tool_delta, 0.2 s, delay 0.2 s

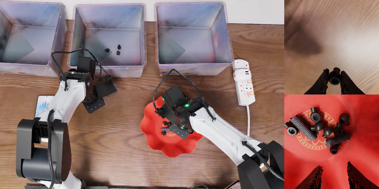R 162 849 195, 11 99 9, 55 -13 82, 31. L -170 854 283, 5 100 8, 53 4 -85, 14. Camera 914, 1 94 35, 100 -1 0

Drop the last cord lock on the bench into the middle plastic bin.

R500500500500500500501 L502495488502501496486
